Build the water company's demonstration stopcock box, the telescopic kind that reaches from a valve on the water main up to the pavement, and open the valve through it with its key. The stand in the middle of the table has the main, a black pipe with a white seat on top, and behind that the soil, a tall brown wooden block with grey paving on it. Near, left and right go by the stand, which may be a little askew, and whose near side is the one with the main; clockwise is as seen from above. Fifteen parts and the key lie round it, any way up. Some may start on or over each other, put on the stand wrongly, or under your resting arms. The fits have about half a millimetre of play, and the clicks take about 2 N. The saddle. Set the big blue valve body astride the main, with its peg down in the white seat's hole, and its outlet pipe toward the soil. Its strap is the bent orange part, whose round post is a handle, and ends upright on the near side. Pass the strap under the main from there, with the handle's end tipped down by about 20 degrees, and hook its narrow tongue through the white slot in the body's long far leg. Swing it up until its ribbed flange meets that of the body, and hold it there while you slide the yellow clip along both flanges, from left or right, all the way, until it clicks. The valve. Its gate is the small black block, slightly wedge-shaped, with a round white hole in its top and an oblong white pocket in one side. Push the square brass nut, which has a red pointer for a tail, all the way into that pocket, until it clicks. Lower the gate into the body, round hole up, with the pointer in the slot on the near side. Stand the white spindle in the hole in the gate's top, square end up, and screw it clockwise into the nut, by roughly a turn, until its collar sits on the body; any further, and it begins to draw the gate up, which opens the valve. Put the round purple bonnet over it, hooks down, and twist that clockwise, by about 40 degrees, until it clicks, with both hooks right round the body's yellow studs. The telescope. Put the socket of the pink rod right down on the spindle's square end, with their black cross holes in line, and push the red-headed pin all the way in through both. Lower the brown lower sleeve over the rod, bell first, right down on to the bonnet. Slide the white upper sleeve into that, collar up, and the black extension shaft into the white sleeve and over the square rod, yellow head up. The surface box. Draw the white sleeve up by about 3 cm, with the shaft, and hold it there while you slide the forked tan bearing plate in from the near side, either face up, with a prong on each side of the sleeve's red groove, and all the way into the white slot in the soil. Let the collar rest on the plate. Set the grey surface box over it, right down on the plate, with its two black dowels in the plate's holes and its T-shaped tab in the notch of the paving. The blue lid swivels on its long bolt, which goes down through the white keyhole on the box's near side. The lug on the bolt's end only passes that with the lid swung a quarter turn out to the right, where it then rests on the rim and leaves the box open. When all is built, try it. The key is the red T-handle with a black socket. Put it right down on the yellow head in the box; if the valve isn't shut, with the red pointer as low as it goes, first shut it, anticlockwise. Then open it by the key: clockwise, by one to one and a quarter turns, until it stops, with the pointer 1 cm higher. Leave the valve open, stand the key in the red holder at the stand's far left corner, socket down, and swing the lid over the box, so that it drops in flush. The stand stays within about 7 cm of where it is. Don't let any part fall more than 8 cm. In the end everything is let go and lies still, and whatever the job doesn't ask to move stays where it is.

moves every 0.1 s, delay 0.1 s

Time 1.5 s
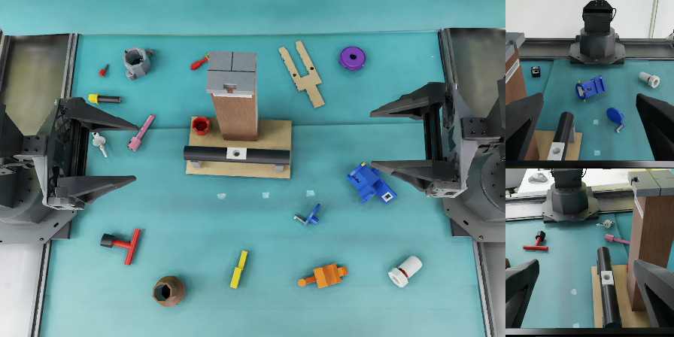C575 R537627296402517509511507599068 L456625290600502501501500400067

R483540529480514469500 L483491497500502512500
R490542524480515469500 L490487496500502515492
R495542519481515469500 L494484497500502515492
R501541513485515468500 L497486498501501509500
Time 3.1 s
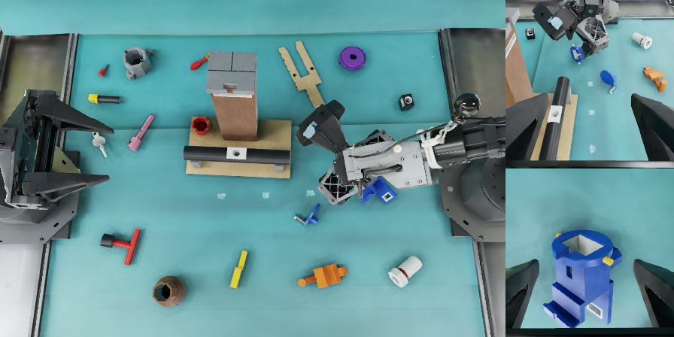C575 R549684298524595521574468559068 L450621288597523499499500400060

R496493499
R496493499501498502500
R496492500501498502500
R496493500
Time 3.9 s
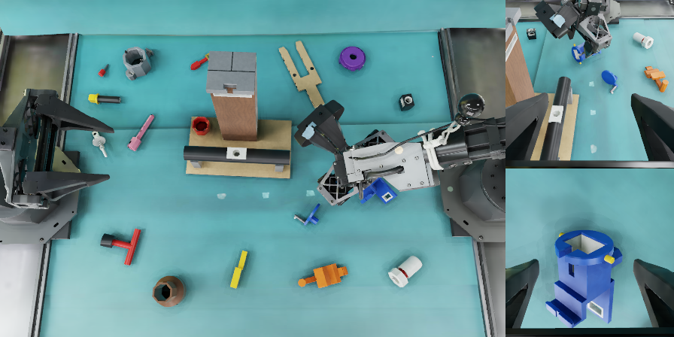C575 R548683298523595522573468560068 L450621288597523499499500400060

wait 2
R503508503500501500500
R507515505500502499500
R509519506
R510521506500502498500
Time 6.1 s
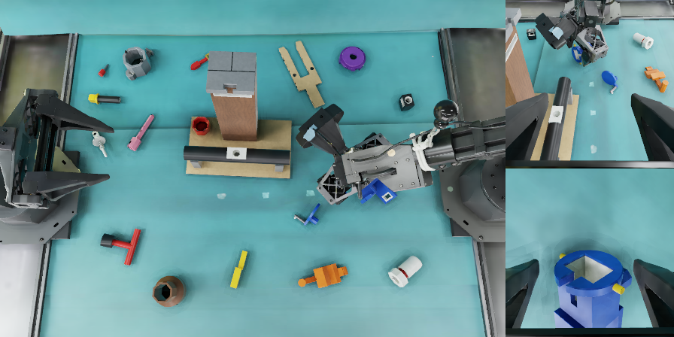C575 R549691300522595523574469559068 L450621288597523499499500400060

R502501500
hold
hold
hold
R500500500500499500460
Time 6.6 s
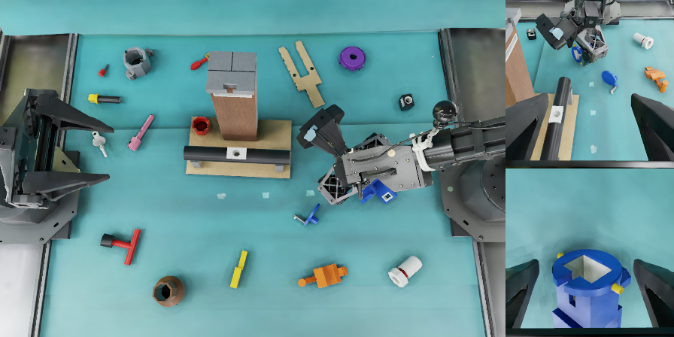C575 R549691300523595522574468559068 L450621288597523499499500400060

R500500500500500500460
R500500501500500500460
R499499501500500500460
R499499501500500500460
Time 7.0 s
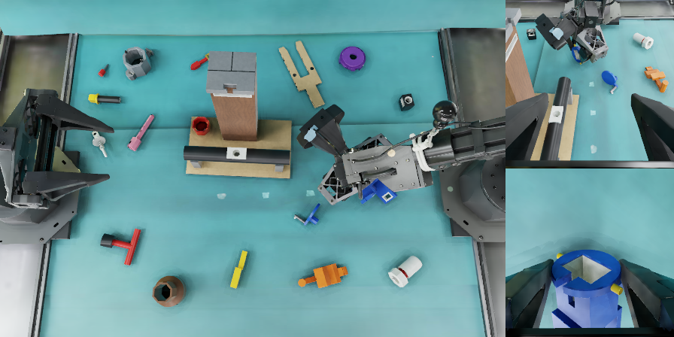C575 R549691300523595522574468559046 L450621288597523499499500400060

R500500500500499500460
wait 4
R497486501501500502490
R496474501502500502490
R479455503509497511490
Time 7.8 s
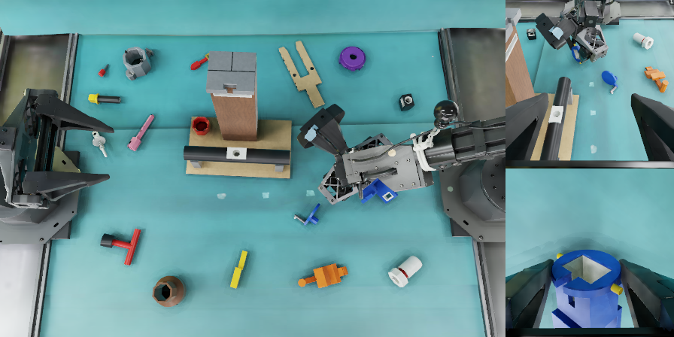C575 R550690300523595523574468559046 L450621288597523499499500400060

R463444504515495520490
R451439503520493527490
R447438504522492529490
R442439505524492531490
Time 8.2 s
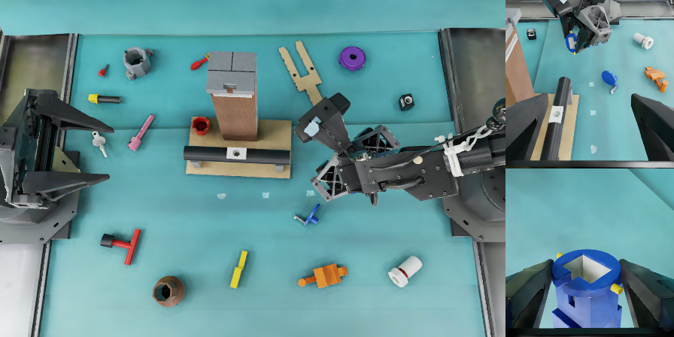C575 R539673302502591541578473557046 L450621288597523499499500400060

R439440506526492533490
R438447505526491534490
R437451505527491534490
R439463504526491532490
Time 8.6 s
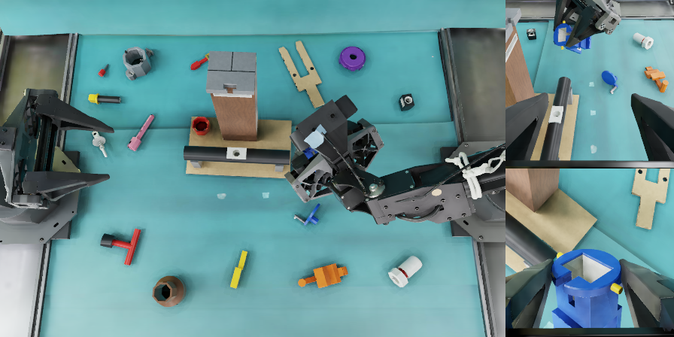C575 R519656306467568566582485556046 L450621288597523499499500400060

R441469502526491530490
R442477501526490529490
R443483499526490529490
R452493498523492525490
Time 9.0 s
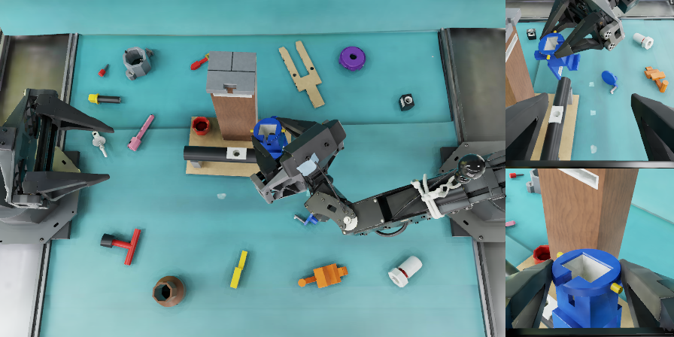C575 R499649308442529576579498561046 L450621288597523499499500400060

R460501499519493521490
R476505500512496513490
R488505501506498507490
R495504499502499504490
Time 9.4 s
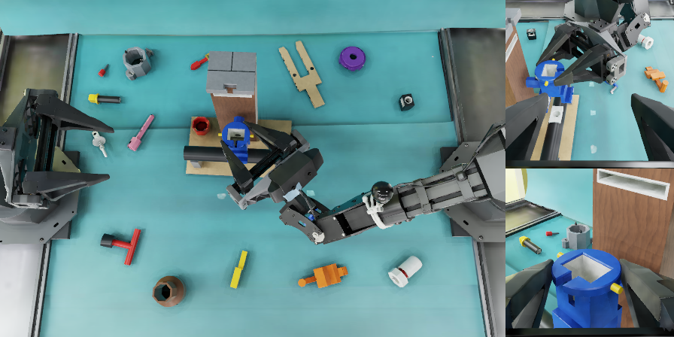C575 R488653308434502575575500566046 L450621288597523499499500400060

R497501500501500504490
R498498500501500503490
R499495500
R499493500
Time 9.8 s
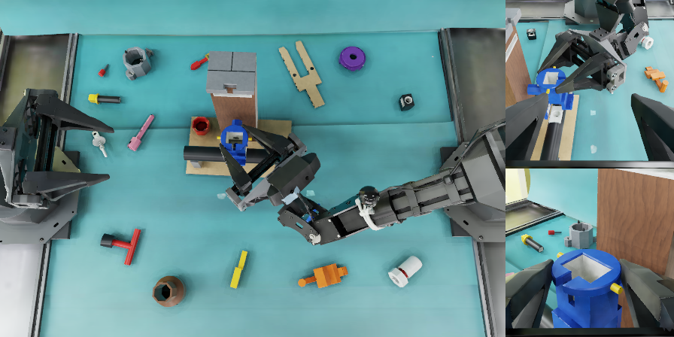C575 R487655307433500574574500567046 L450621288597523499499500400060

R499492500500501503490
R499493501
R499493501
R499494501
R500495500
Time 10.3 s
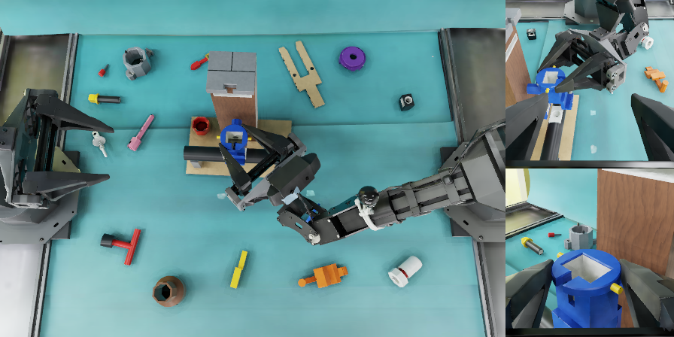C575 R487655307433499575575501567046 L450621288597523499499500400060

R499496500
R500497500
R500497500
R500497501
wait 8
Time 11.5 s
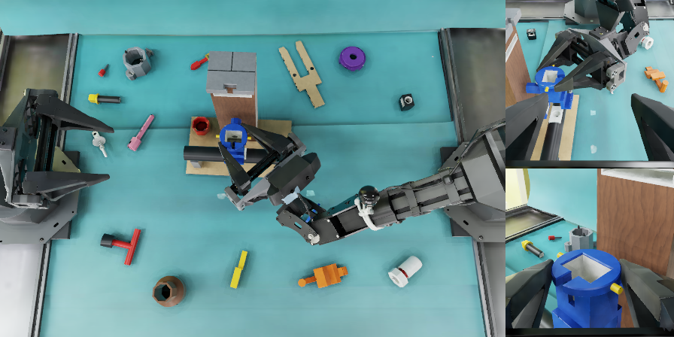C575 R487654308434499575575502566046 L450621288597523499499500400060

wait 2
R501503500
R502506501
R502506501
R502510501
R503513501
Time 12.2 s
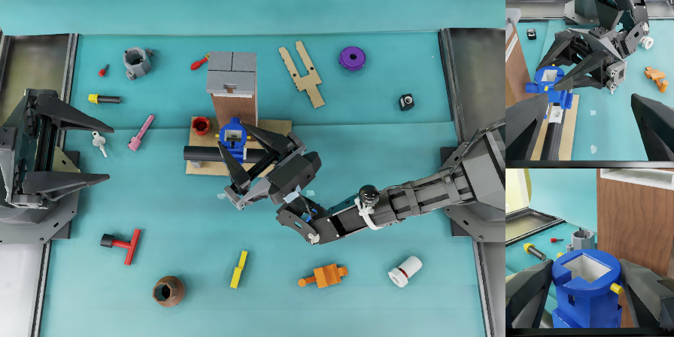C575 R487653308433498575574504567046 L450621288597523499499500400060

R503515501501500497490
R503516501501500496490
R502516501501500496490
R502516501501500497490
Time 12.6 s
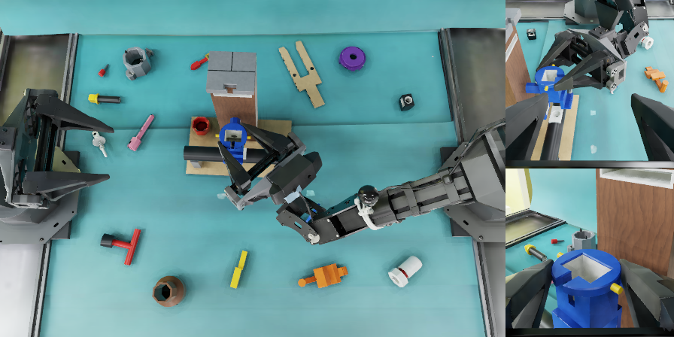C575 R487654308433498574574504567046 L450621288597523499499500400060

R502517501501500496490
R503517501501500496490
R502517501501500496490
R502519501500500496490
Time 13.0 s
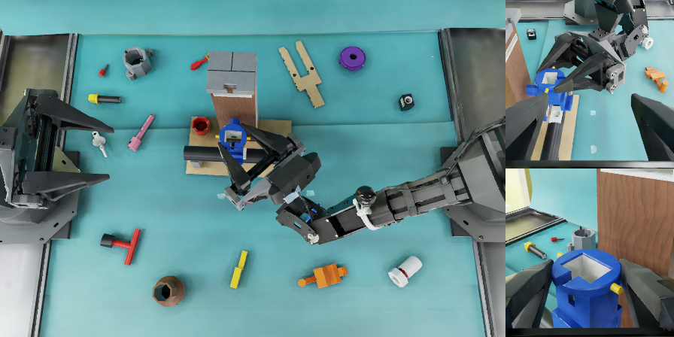C575 R487655308433498574574504567046 L450621288597523499499500400060

R502521501500500496490
R502520501501499496490
R503521501501499496490
R503521501501500496490
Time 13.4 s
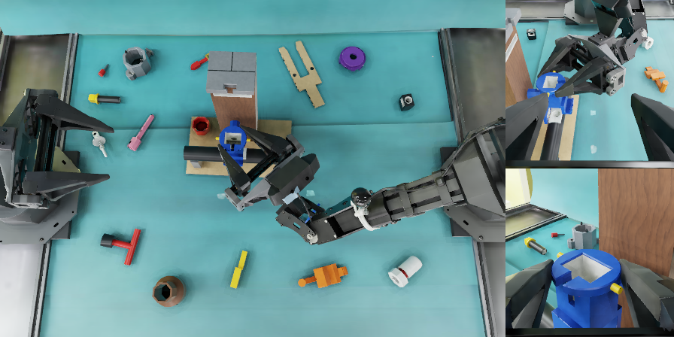C575 R486657308433498574574504567046 L450621288597523499499500400060

R503521501500500496490
R503519500500500497490
R503518501501500497490
R503517500501500497490
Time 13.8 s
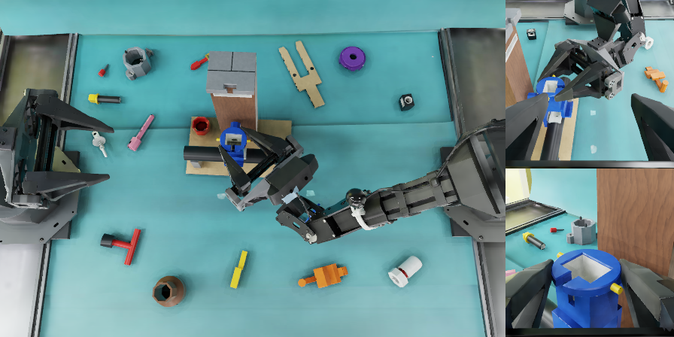C575 R486660308433499574574504567046 L450621288597523499499500400060

R503516500501500497490
R503515500501500497490
R503516500501500497490
R502515500
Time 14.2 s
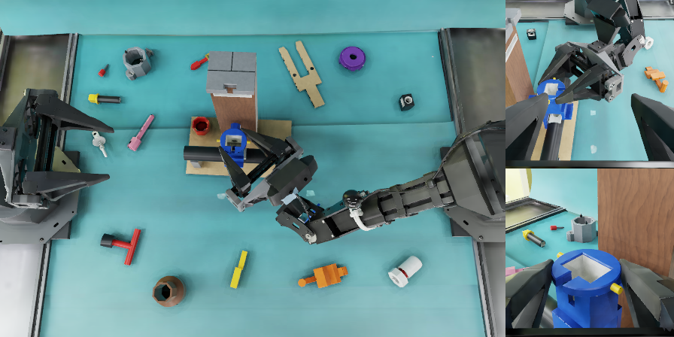C575 R486661308433499574574503567046 L450621288597523499499500400060

R501512499
R501515499
R501517499
R501516499
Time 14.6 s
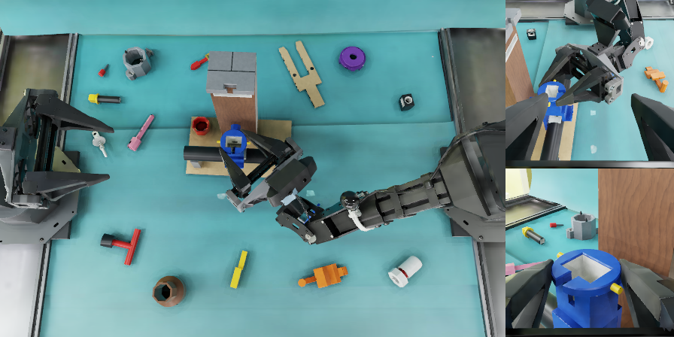C575 R486663308432499574574503568046 L450621288597523499499500400060

R501514500
R501513500
R501513500
R501513500
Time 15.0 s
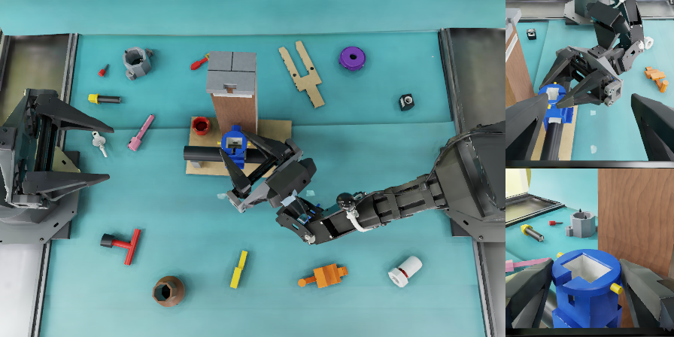C575 R486664308433499574574502567046 L450621288597523499499500400060

R501512499
R501513499
R501513500
R501513499
R501512500
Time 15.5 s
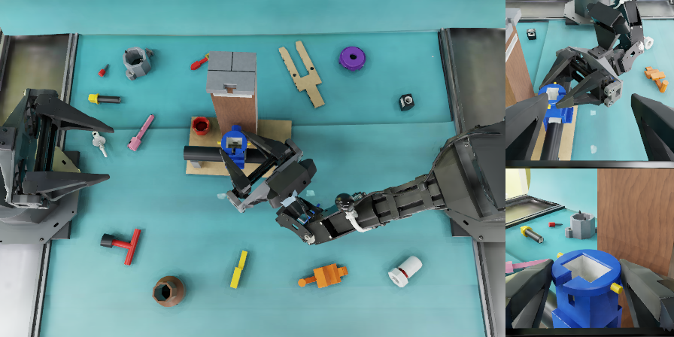C575 R486664308433498574574502567046 L450621288597523499499500400060

R501512500
R501512500
R501512500
R501512499
R502509499
R503506499
R503504500500500498490
R503504499
R503500499
R503498499
R503496500501500499490
R503497499
R503497499
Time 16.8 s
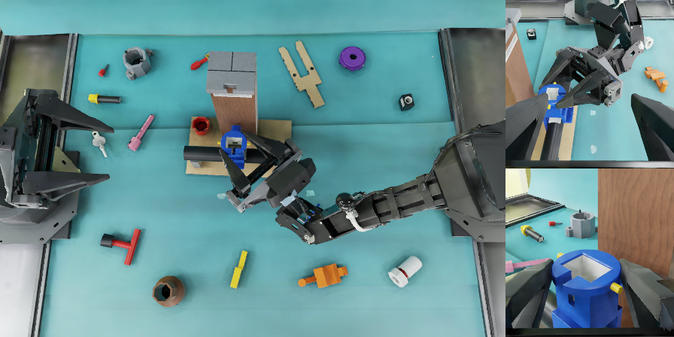C575 R486664308433499574574502567046 L450621288597523499499500400060

R503502499
R504504499
R504507499
R503508499
R502510499500499498490
R501512499
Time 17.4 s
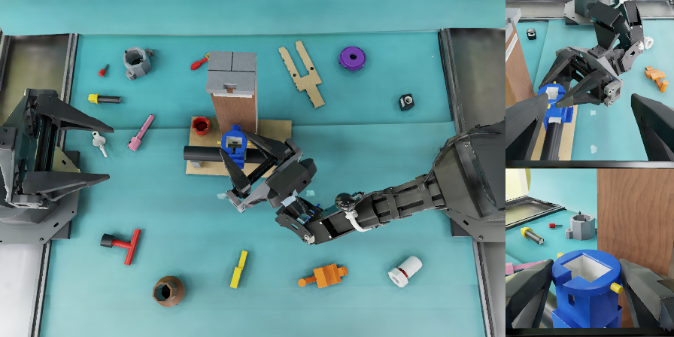C575 R486664308433498574574503567046 L450621288597523499499500400060

R501513499
R501514499
R502515499
R501516498
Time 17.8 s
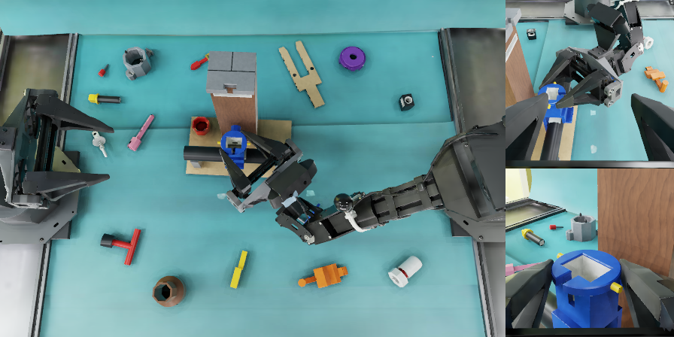C575 R486664308433497574574503568046 L450621288597523499499500400060

R501516499
R501515499
R502516499
R502515499
R501515498
R502515499
R502516499499500497490
R502515499499500497490
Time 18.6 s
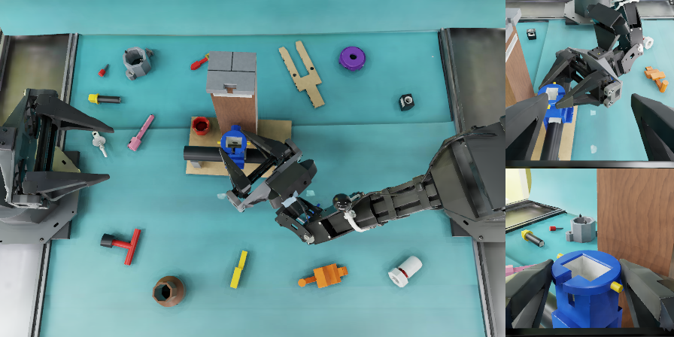C575 R486664308433496574574503567046 L450621288597523499499500400060

R501515498499500497490
R501514498499499497490
R501514498499499497490
R501510498499499497490
R501504499500500498490
R501502499
R501499499
R500497498
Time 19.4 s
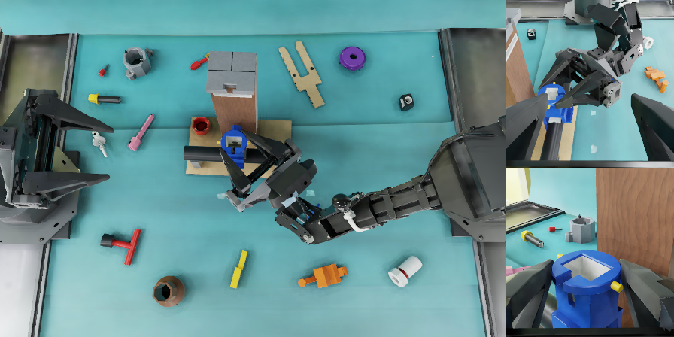C575 R486664308433496574574503567046 L450621288597523499499500400060

R501494499500500500490
R501491499
R500489499501500502490
R503490498500500499490
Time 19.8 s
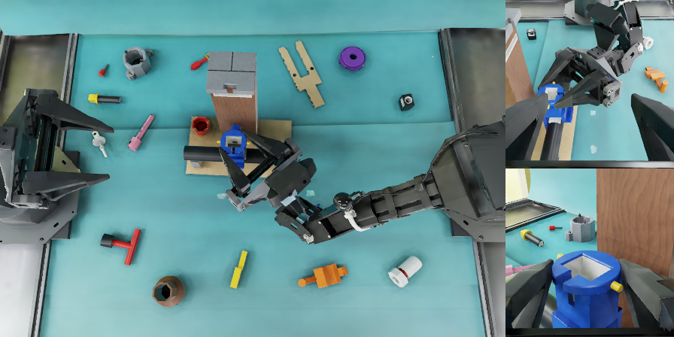C575 R486663309433497574574503567046 L450621288597523499499500400060

R504493494500499497490
R505495493499498496490
R503499495500499498490
R501501497
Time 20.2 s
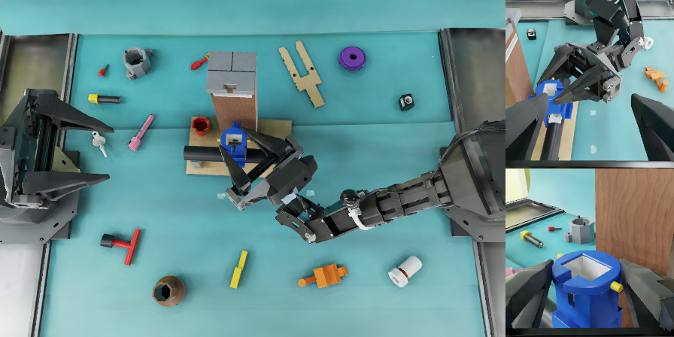C575 R486661309433498574574503567046 L450621288597523499499500400060

R501501498
R501501498
R501501498
R501501498
R502501498
R502501498
R502501498
R501501498
R501501498
hold
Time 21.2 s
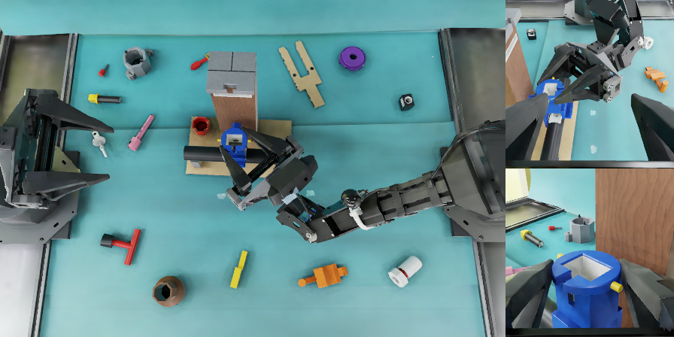C575 R487662309433498574574502567046 L450621288597523499499500400060

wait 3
R500501496501500501490
R499503494502500502490
R499505492502499503490
R498507493
R497507495
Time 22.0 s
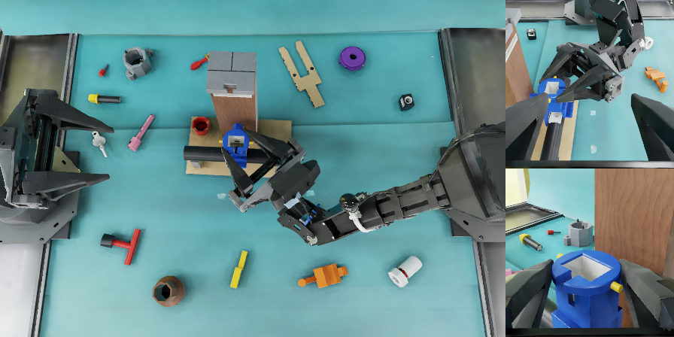C575 R487661308433495574574502567046 L450621288597523499499500400060

R497507497
R498505500499500500490
R498504500
R498505500
R498504499
R497504499
R497504499
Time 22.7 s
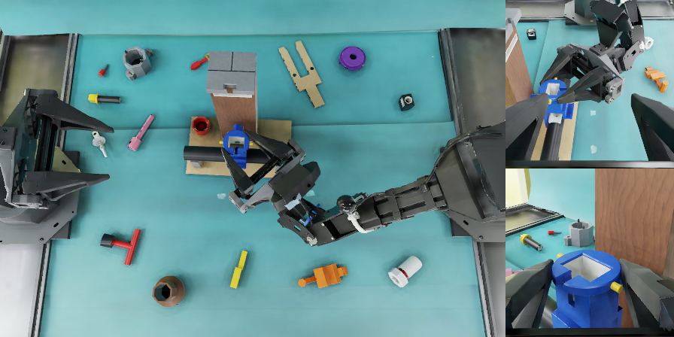C575 R487662308433494574574502567046 L450621288597523499499500400060

R498502500
R498502499
hold
hold
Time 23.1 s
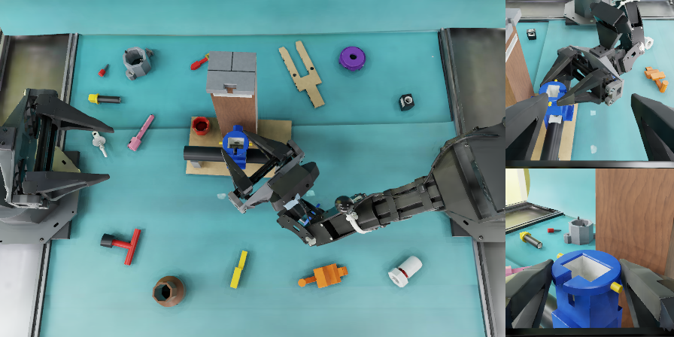C575 R487663308433495574574502567046 L450621288597523499499500400060

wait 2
R499501500
R499503500
R499504500
R500504499
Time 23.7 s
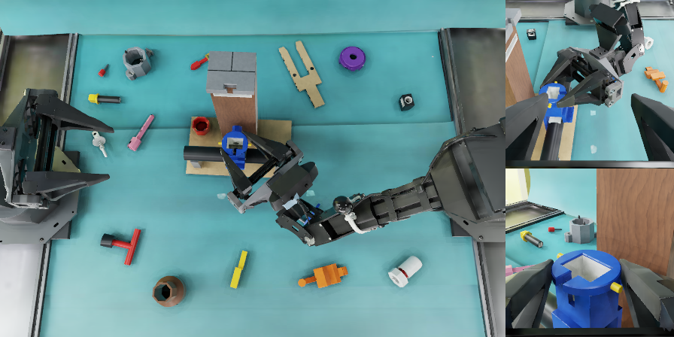C575 R487664308433495574574502567046 L450621288597523499499500400060

R500503500
R499503500
R499506500
R499509500
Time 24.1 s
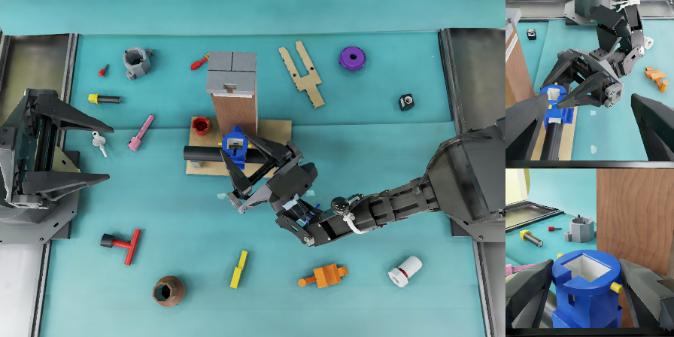C575 R487665308433495574574503567046 L450621288597523499499500400060

R499508499
R500506500
R499503500
R499502500
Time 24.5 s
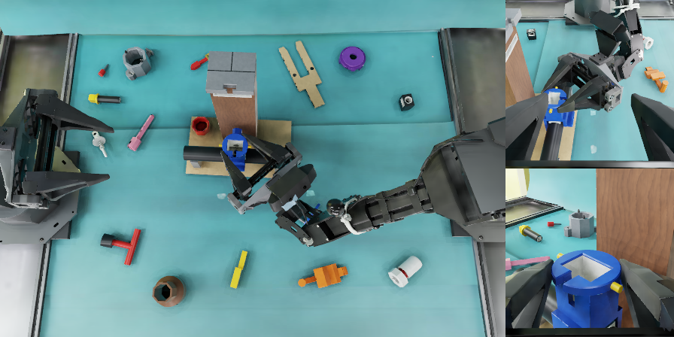C575 R487667308433495574574502567046 L450621288597523499499500400060

R500502500
R499502500
hold
R500502500
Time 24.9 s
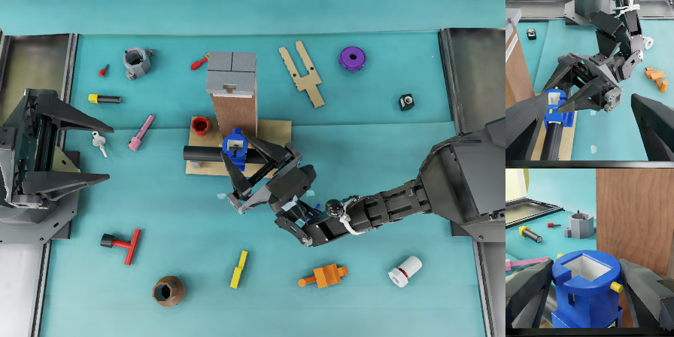C575 R487667308433495574574503567046 L450621288597523499499500400060

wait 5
R500503500
hold
hold
R500502500
hold
R500501499499499499519
R500502499500499499519
R500501500500500499516
R502500502
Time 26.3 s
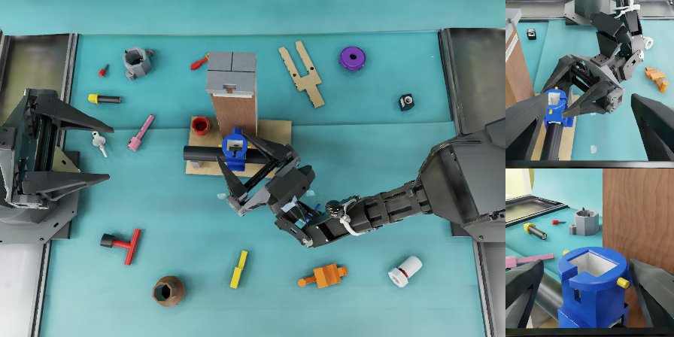C575 R486668307432496573573503568062 L450621288597523499499500400060

R503500504
R502500504
R501500503
R511502493
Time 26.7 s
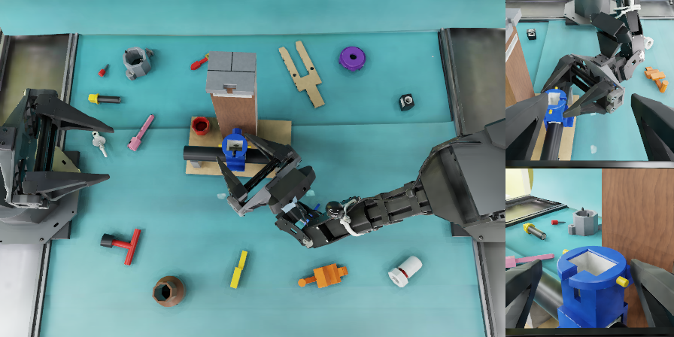C575 R486668307432495574574503568063 L450621288597523499499500400060

R519501481
R528504465500502492500
R533503456500504485500
R530502455498506475491
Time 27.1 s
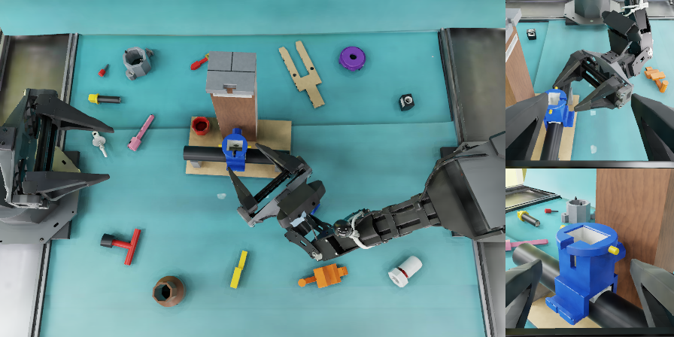C575 R493670300435499576576497565063 L450621288597523499499500400060

R525503460496507468491
R521504463491505465484
R518504464487503465489
R517503462483498466484
